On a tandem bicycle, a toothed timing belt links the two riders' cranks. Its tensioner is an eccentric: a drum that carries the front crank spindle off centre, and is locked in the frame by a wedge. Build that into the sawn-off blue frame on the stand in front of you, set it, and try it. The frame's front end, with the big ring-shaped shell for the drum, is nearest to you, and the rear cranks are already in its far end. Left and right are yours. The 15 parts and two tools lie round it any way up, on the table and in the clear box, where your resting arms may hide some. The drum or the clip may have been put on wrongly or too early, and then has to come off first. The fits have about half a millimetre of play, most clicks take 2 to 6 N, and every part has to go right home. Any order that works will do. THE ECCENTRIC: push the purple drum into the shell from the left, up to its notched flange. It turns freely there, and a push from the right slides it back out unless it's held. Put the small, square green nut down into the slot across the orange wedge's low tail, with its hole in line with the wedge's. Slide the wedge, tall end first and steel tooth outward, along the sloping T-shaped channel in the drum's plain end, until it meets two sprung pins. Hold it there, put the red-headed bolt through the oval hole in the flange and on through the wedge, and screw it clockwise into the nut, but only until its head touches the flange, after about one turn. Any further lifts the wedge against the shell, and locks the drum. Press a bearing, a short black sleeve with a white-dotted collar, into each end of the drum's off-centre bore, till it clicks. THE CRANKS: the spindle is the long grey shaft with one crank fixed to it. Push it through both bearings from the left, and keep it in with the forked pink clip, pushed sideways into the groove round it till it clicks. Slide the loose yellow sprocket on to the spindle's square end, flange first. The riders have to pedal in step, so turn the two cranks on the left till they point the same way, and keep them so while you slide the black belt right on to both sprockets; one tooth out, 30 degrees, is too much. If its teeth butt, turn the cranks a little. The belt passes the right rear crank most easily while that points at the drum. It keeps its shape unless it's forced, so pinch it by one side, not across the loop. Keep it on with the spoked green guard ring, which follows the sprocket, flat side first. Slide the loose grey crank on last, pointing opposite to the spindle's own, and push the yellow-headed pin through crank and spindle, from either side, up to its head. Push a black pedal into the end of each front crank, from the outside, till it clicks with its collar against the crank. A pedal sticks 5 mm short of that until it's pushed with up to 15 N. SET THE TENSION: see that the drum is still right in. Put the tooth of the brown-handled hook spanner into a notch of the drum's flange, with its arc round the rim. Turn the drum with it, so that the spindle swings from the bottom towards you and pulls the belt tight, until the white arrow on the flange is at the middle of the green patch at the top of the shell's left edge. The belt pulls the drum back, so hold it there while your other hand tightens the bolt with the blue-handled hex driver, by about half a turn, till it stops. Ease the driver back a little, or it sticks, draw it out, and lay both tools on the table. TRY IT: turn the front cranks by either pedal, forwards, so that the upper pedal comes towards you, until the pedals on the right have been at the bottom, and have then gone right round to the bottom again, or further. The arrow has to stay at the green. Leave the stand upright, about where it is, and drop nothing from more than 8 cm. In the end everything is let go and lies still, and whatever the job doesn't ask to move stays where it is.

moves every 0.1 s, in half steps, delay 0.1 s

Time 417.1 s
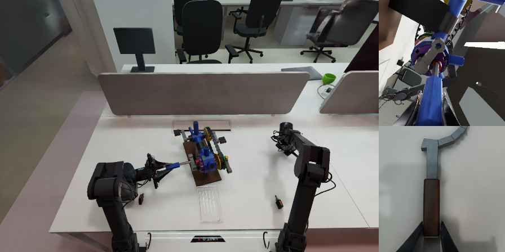C548 R639721400543586526550501413018 L481685356596501528487412546022

R500502500500500500483
R500502500498500500483
hold
hold
R499502496
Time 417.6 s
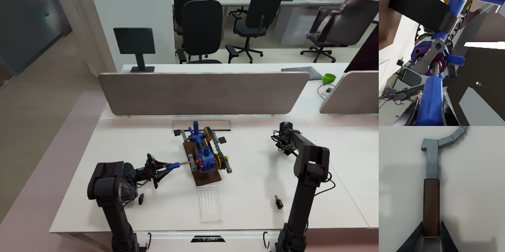C548 R639721401543586526550501413018 L481685356596501528487412546022

R499502496
R499502496
R499502496
R499502496
R499502496
R499502496
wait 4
R499476496
R499450496
R501424492
R503402495508504497490
R496390484510506499490
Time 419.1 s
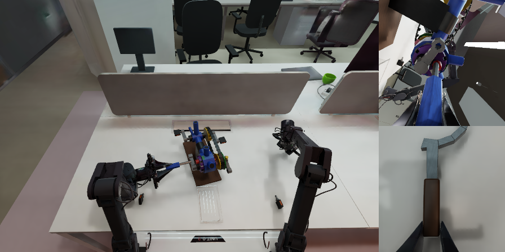C548 R638715398542588522550498413018 L481685356596501528487412546022

R485388470510508499490
R464390465512508500490
R445394470518506501490
R426408475521504505490
R418418476525502506490
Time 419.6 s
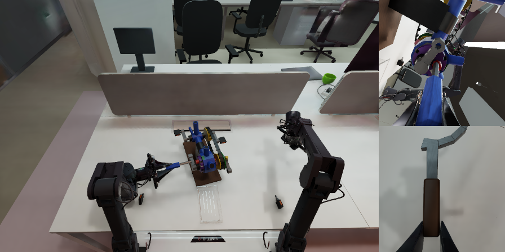C548 R630692390541588525547504412018 L481685356596501528487412546022

R421434483525500508490
R426446491524500509490
R433454496524500509490
R432458494524498511490
R430456494526496512490
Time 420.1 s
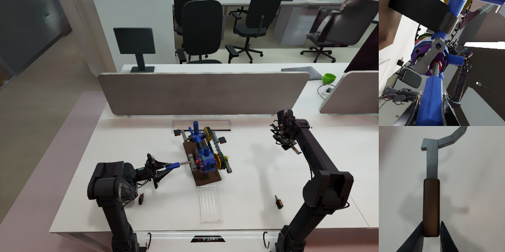C548 R612680384534586537547518414018 L481685356596501528487412546022

R428456494526496512490
R454468505521498507490
R456470502520498509490
R445468496522498511490
R428460490524496515490
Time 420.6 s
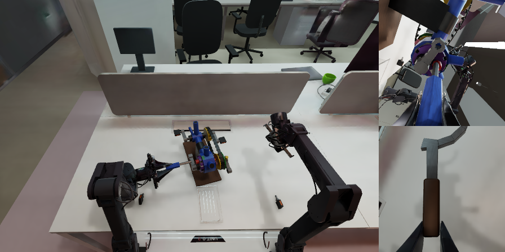C548 R599675379527585546548529418018 L481685356596501528487412546022

R452468501522498511490
R455472498520498511490
R442472492522496515490
R427464486525494519490
R453470499520496513490
